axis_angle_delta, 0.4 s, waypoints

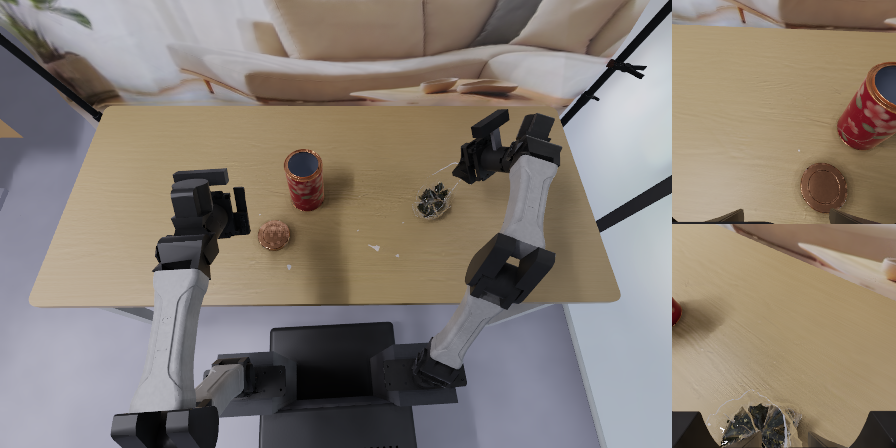R 476 -355 172, 61 45 -65, 56 -82 -5, 40. L 336 230 215, 74 3 -67, 3 -100 -1, 74. Camera -6 5 905, 42 -3 -91, -5 -100 1

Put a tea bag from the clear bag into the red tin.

right position: 0.8 -0.1 0.2; rotation: -0.75 -0.52 -0.41 1.4
left rotation: -0.11 0.99 0.01 0.1
